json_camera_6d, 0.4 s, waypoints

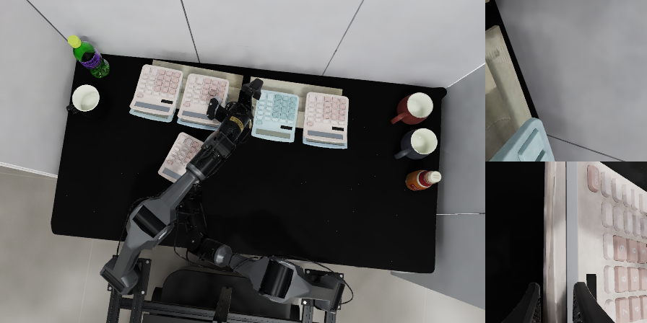R -170 76 1346, -25 -71 66, 39 -70 -60, 15. L 29 -188 1257, 41 -68 61, 25 -56 -79, 99. Camera 1394, 0 -13 -99
{"right": {"position": [-0.170, 0.076, 1.346], "rotation": [-0.886, -0.106, -0.452, 0.389, -0.701, -0.598], "gripper": 0.015}, "left": {"position": [0.029, -0.188, 1.257], "rotation": [-0.880, -0.471, 0.061, 0.246, -0.563, -0.789], "gripper": 0.099}}

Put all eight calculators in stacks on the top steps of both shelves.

{"right": {"position": [-0.121, 0.099, 1.308], "rotation": [-0.877, -0.098, -0.470, 0.425, -0.616, -0.663], "gripper": 0.000}, "left": {"position": [0.028, -0.185, 1.271], "rotation": [-0.884, -0.465, 0.059, 0.260, -0.590, -0.764], "gripper": 0.099}}
